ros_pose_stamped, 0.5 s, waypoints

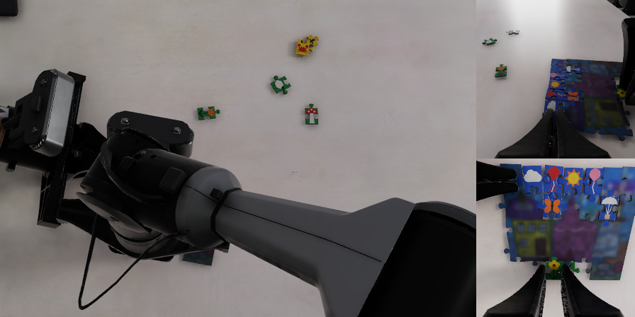R 194 34 20, 1 -1 -100, -18 -98 1, 13. L 278 62 11, -10 -89 -44, -99 10 2, 1. Camera 19 -10 831, 31 -6 -95, -1 -100 6
right_pose: {position: {x: 0.1942, y: 0.0345, z: 0.0201}, orientation: {x: 0.996, y: -0.090, z: 0.004, w: 0.004}}
right_gripper: {position: 0.0127}
left_pose: {position: {x: 0.2782, y: 0.0624, z: 0.0111}, orientation: {x: 0.572, y: -0.625, z: 0.350, w: 0.399}}
left_gripper: {position: 0.0014}

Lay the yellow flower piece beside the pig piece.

right_pose: {position: {x: 0.1913, y: 0.0365, z: 0.0156}, orientation: {x: 0.996, y: -0.086, z: 0.001, w: 0.003}}
right_gripper: {position: 0.0078}
left_pose: {position: {x: 0.2781, y: 0.0624, z: 0.0112}, orientation: {x: 0.572, y: -0.625, z: 0.350, w: 0.399}}
left_gripper: {position: 0.0011}
